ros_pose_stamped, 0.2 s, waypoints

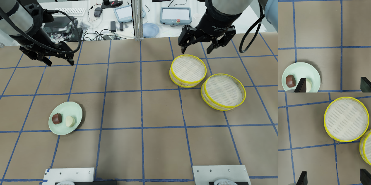R 532 -212 357, 13 2 -99, -7 -100 -3, 88. L 528 306 329, 5 2 -100, 0 -100 -2, 88. Camera 224 -16 693, 41 3 -91, -2 -100 -5
right_pose: {position: {x: 0.5324, y: -0.2118, z: 0.3569}, orientation: {x: -0.997, y: 0.037, z: -0.065, w: 0.010}}
right_gripper: {position: 0.0878}
left_pose: {position: {x: 0.5276, y: 0.3055, z: 0.3292}, orientation: {x: -1.000, y: -0.002, z: -0.025, w: 0.010}}
left_gripper: {position: 0.0875}

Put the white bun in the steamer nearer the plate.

left_pose: {position: {x: 0.4920, y: 0.3301, z: 0.2860}, orientation: {x: -0.999, y: -0.033, z: -0.020, w: 0.008}}
left_gripper: {position: 0.0864}
